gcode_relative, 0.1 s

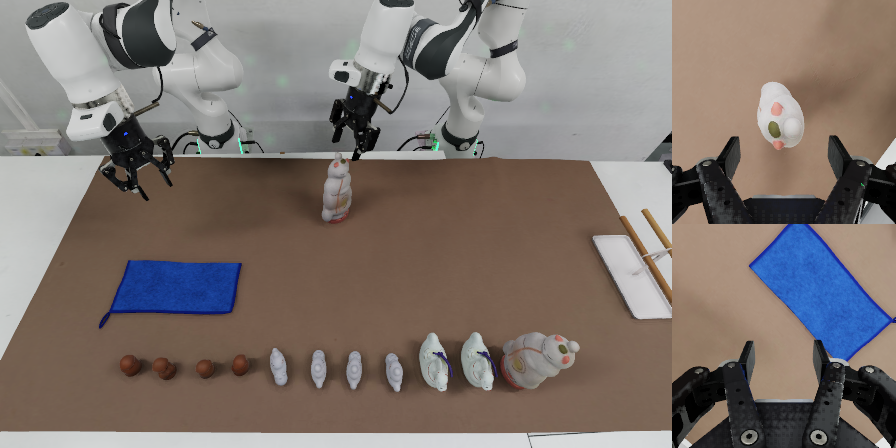R 487 -407 261, 18 18 -97, 71 -71 -1, 54. L 329 3 230, 17 -25 -95, -81 -58 1, 77. Camera 1036 -40 875, -59 2 -80, 1 100 2

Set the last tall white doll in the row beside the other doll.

T1 G91 G1 X0.0 Y0.0 Z0.0 A0.0 B0.0 C0.0 S54.0
T2 G91 G1 X0.4 Y-0.9 Z-2.7 A0.0 B-0.1 C0.2 S76.2
